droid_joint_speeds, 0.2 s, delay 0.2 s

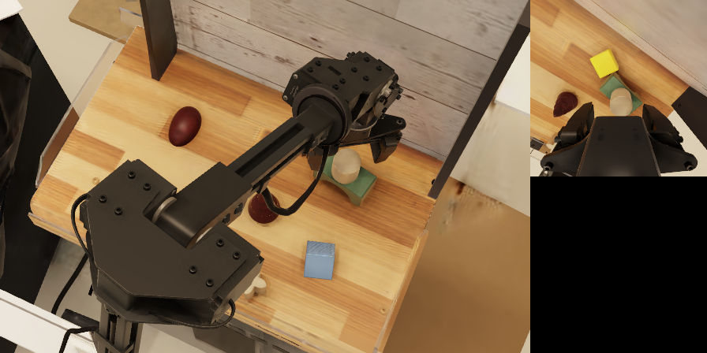R joints -14 19 12 2 60 -48, 336 -76 85, 0 1 -100, 54 -84 0, 56. Camera 6 -137 864, 33 15 -93, 41 -91 0

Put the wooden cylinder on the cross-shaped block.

[0.00, 0.09, 0.04, 0.00, -0.14, 0.00, 0.01]
